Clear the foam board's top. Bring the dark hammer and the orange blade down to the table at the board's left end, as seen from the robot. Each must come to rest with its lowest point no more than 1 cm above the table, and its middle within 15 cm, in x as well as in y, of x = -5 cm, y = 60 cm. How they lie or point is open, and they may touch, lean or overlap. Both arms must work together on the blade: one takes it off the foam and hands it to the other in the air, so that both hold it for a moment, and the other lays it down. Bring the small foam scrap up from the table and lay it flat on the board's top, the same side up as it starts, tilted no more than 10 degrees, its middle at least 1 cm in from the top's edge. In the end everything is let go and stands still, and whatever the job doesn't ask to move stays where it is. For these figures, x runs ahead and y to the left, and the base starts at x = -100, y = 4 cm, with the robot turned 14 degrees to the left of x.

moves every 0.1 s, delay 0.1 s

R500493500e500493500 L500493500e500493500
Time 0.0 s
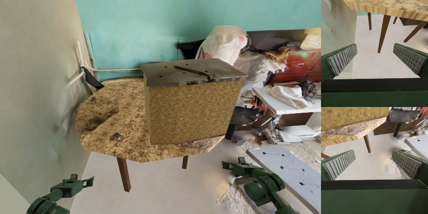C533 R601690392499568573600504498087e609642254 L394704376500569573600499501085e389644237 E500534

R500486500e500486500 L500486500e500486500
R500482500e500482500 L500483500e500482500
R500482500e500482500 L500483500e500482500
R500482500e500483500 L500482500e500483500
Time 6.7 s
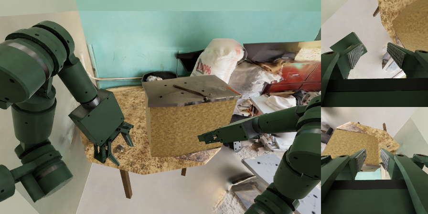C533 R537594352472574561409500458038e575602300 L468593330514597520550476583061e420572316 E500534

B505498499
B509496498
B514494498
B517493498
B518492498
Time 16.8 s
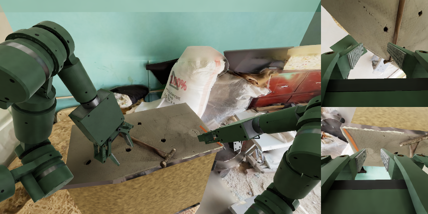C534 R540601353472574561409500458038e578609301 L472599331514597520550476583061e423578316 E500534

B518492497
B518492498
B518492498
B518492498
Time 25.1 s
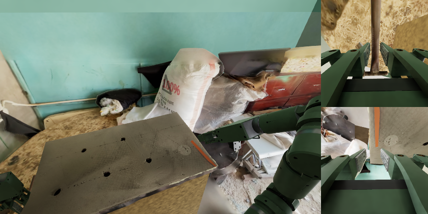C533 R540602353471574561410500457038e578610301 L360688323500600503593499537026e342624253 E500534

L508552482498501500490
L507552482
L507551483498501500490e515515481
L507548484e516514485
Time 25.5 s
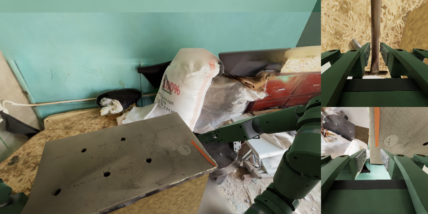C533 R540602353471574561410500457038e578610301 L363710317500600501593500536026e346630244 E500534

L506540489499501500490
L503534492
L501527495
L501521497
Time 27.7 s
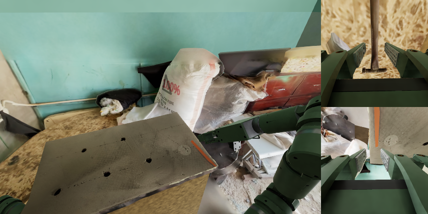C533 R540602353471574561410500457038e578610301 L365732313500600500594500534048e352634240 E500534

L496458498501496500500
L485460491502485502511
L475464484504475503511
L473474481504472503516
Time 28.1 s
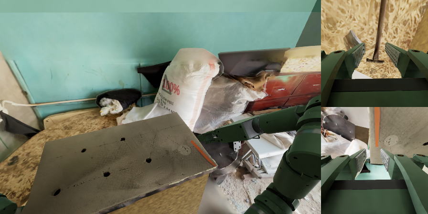C533 R540602353471574561410500457038e578610301 L360716310498600502587501550053e350633235 E500534

L473483481504470504512
L477488484504470505517
L482491486504470505512
L487495490504473505515
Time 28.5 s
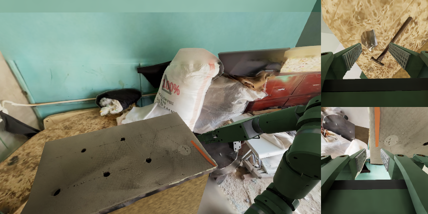C533 R540602353471574561410500457038e578610301 L348708302488599506550501587072e357636225 E500534

L490497492503476505511
L494498495502483504511e520510499
L496499498502489502507e516507500
L498499499501494501505
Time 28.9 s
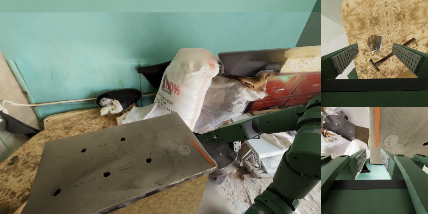C533 R540602353471574561410500457038e578610301 L344707300480598505524500597082e364639223 E500534

hold
hold
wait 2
L499508501
L498517501
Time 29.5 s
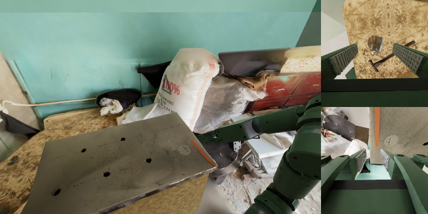C533 R540602353471574561410500457038e578610301 L344708300479598505523500597083e365640223 E500534

L496530501
L494540502500501500500
L495538501
L496535500
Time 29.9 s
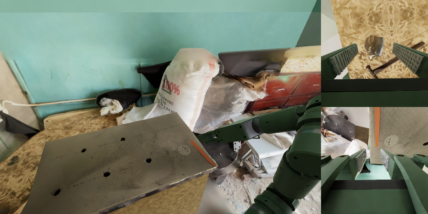C533 R540602353471574561410500457038e578610301 L342722301479598506523499597083e367640222 E500534

L497528500
L498522499
L498518500
L498515500
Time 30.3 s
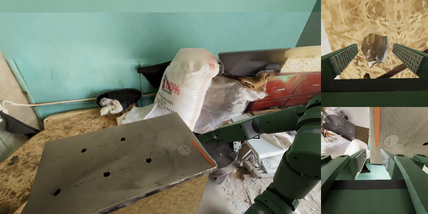C533 R540602353471574561410500457038e578610301 L341734302479598505523500597083e368641223 E500534

L499508500
hold
hold
hold
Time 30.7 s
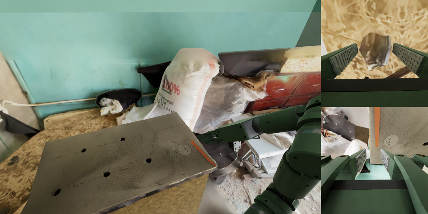C533 R540602353471574561410500457038e578610301 L340737301479598505523500597083e368641223 E500534

L500500500500500500460
L500500500500500499460
L500500500500500500460
L500499500500500500470
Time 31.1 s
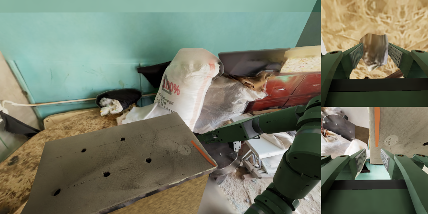C533 R540602353471574561410500457038e578610301 L340737302479598505524500597045e368641223 E500534

L501500500500500499482
L500500500500500500482
L500500500500500500482
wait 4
L500489500
L500479500
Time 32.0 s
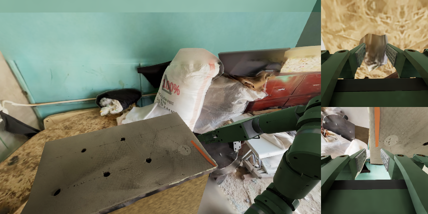C533 R540602353471574561410500457038e578610301 L341736302480598505524500597045e367641223 E500534

L500466504500502499490
L501454507499505499490
L502450517498512497490
L504450525497517494490
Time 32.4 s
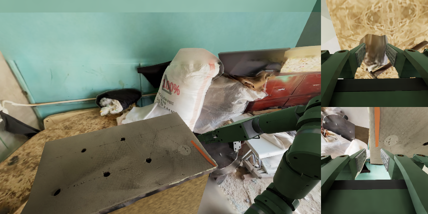C533 R540602353471574561410500457038e578610301 L342717304484599504533501594045e361638228 E500534

L503450530498519494490
L502450532499520494490
L503449530499518495490e480485539
L504449529500516496490e484484538
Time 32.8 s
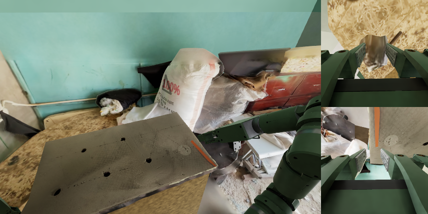C533 R540602353471574561410500457038e578610301 L343698315494600504557501582045e351633241 E500534

L505449528502515497490
L504447527503513498490
L505447524504511498490
L506446524504511499490
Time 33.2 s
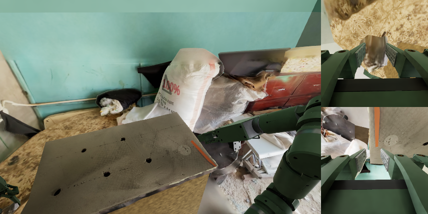C533 R540602353471574561410500457038e578610301 L346672327500600507574495567045e344623258 E500534

L506448523504509501490
L506447522505508501490
L506445521505508501490
L506446521505507501490
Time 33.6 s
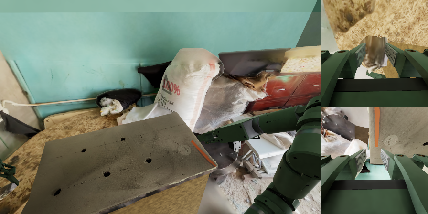C533 R540602353471574561410500457038e578610301 L349649336500599513583492556045e340613271 E500534

L508446522506507501490e501473532
L509446520506507502490e503471532
L516447519505508502490
L521449518504508502490
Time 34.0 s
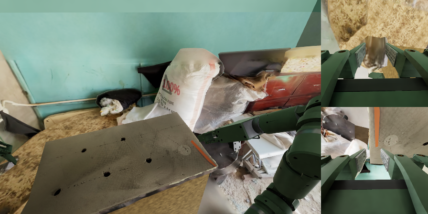C533 R540602353471574561410500457038e578610301 L353629343500598519588491546045e341602283 E500534

L529453515504508502490
L536458513503509503490
L544467509502509503490
L551473505501509502490
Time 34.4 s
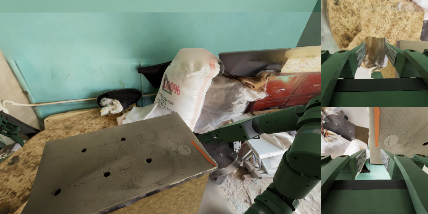C533 R540602353471574561410500457038e578610301 L369609349499597524594493533045e348588298 E500534

L554482501500508502490e523479524
L555489498500507502490e524482521
L555493497499507502490
L556494496498507502490
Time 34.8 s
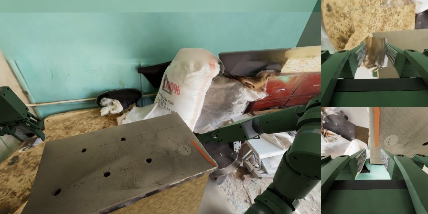C533 R540602353471574561410500457038e578610301 L390604349498597523597496523045e358581308 E500534

L555496496498507502490
L553498496499507501490
L538508497499505501490e521499508
L525518498
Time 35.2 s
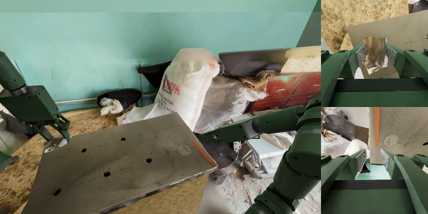C533 R540602353471574561410500457038e578610301 L415604347498598521599499512045e374579315 E500534

L511521499500501501490
L502521499
L500519499
L500517500
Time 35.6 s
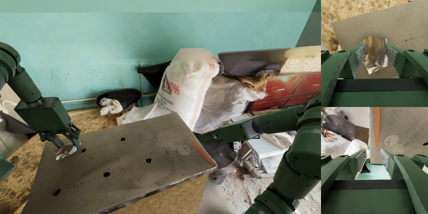C533 R540602353471574561410500457038e578610301 L418612347498598521599500512045e375583315 E500534

L500510500500500500536
L500502499500500500537
L500500500500500500531
L500500500500500500512
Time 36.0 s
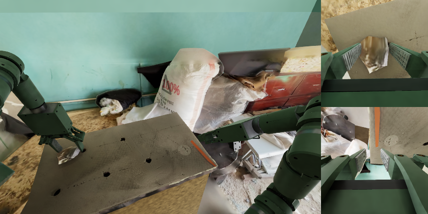C533 R540602353471574561410500457038e578610301 L418615347498598521599500512078e374586314 E500534

hold
hold
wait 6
R496506504497499499495 L500491499
R492513508494498498495 L500481499
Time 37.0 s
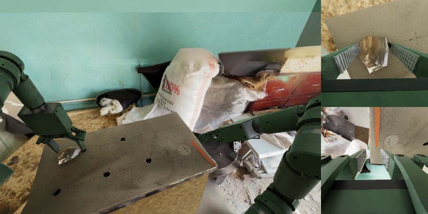C533 R540603353471575560410500457037e578610301 L418614347498598521599500511079e374584314 E500534

R487521513491497496490 L501468498
R483527517490496495494 L501459497
R489523512493497496495 L501467498
R494517506495498498500 L501476499
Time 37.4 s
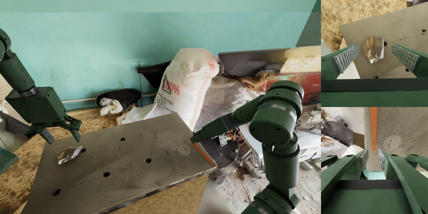C533 R534612359473583549412499452026e577609302 L418601345498598521599500511079e378575317 E500534

R497511502e495505495 L500488500
R500508500e495507493 L500497500
R499505500
hold
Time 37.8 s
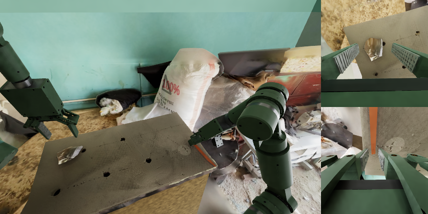C533 R533616360473585546413499451026e576611300 L418597345498598521599500511079e379571317 E500534

hold
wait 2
R500500500500500500495
R500500500500500500495
R500500499500500500495
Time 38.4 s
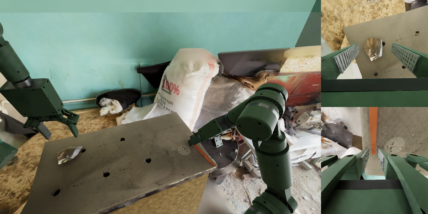C533 R533617360473585546413499451024e576611300 L418597345498598521599500512079e379571317 E500534

R500500499500500500495
R500501500500500500495
R500501500500500500495
R501500500500500500495
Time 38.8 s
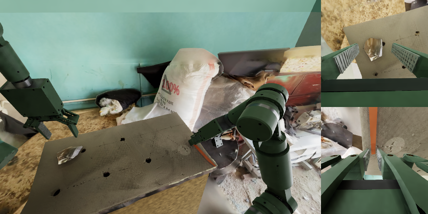C533 R533616360473585546413499451018e576611300 L418597345498598521599500512079e379571317 E500534

R501500500500500500495
R500501499500500499495
R500501499500500499495
R500500500500500500495
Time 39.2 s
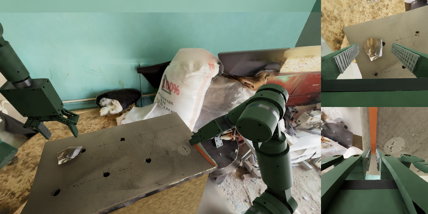C533 R533616360474585546413499451012e576611300 L418597345498598521599500512079e379571317 E500534

R500500500500500500495
R500501500499500500495
R500501500499500500507
hold
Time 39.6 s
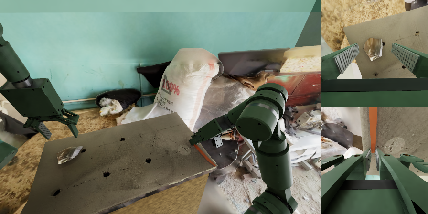C533 R533617360474585546413499451011e576611300 L418597345498598521599500512079e379571317 E500534

hold
hold
hold
R500491499501500500504 L505500501501506499500
R499482499 L510500501502511499500
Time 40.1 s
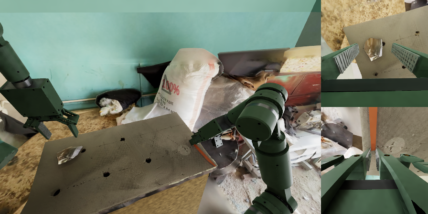C533 R533616360474585546413499451011e576610301 L418596345498598521600499510079e379572317 E500534

R487481497506489498500 L517499500504518499496
R477483494512479496500 L523498501506525499500
R474488492515477495500 L525498501507528500494
R472491491517477494500 L527498501509530500494
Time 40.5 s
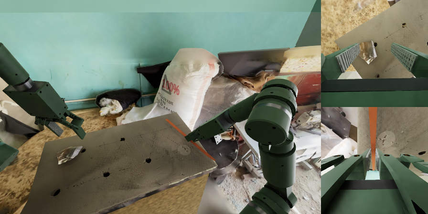C533 R524608358465578551428513431011e576609301 L428596346509595529596499472074e380574317 E500534

R472492491518477493500e502514491 L528499501510530501491e510514501
R471493491519477493500e502514490 L527499501511529502493e514517501
R470493490519479492500 L529498500512529502492
R472493490520480491500 L529498500513529502500
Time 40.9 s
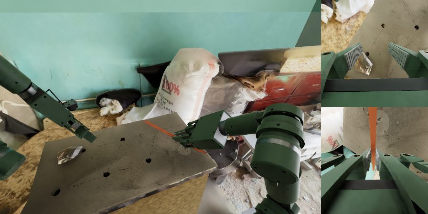C533 R512604354455568558455539420011e579614298 L439595346521591537577508436065e383578317 E500534

R475493492519482492500 L527498501514527503494
R476494493518484492500e507510493 L527499501515527504495e510517499
R483496495514489494500e502509493 L527499501517527505491e511518498
R489498495509493497500 L529498500517526505493
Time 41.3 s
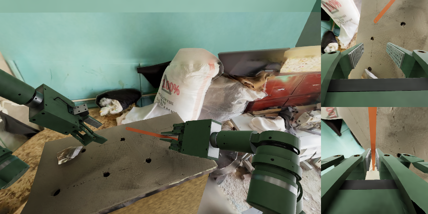C533 R501601351447557563482565426011e583617297 L452593347534582545542529414056e384584317 E500534

R496499498504497498500 L528499500518524506492
L527499501519524507500
L524499500518521507493
L522499500517518506500e503514496
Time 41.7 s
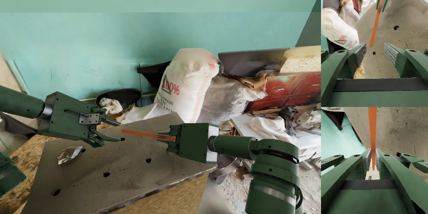C533 R500600350445554564486569429011e584618296 L465592347546572552505556418046e383589316 E500534

L517500500512514505495e505513497
Re495503496 L512500500508509503500
Re495503496 L506500500505505502500
hold
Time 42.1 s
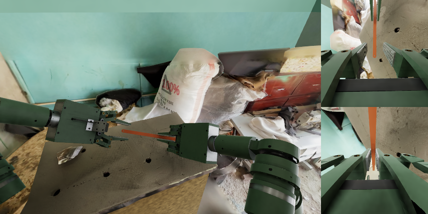C533 R500600350445554564486569429011e583619296 L472592348551566555486570430041e384593315 E500534

hold
hold
hold
hold
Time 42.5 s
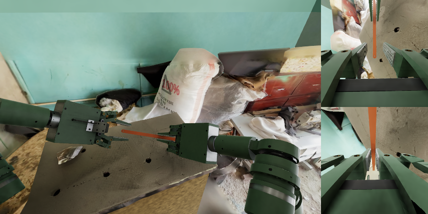C533 R500600350445554564486569429011e583619295 L472592348551566555486570430041e384593314 E500534

hold
hold
L504505505
L507509509
L509513511499499500491
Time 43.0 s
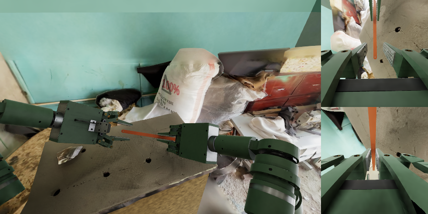C533 R500600350445554564486569429011e582619295 L473594350552566555486570430041e384594314 E500534

L512515513499499500491e510515496
L510513511500500500491e511516495
L500500500
L500500500
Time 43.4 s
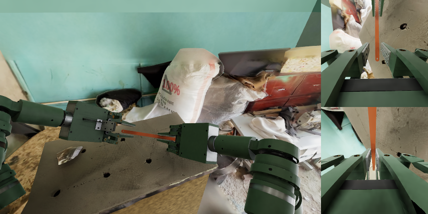C533 R499600350445554564486569429011e582619295 L474596352551566555486570430030e384596313 E500534

L500499504
L498500499
L497498497
hold
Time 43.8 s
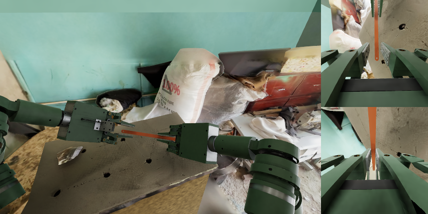C533 R500600350445554564486569429011e582619295 L473595352551566555486570430029e384596313 E500534

hold
hold
R496495498
R492491496
R491490496
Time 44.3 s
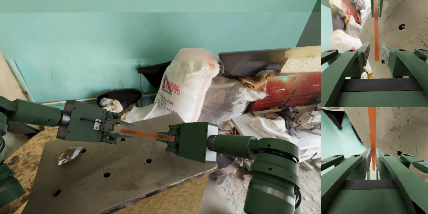C533 R498599349446554564486569429011e580618296 L473595352551566555486570430029e384596313 E500534

R491490496
R495494498e489497498
R499498499e494502496
hold
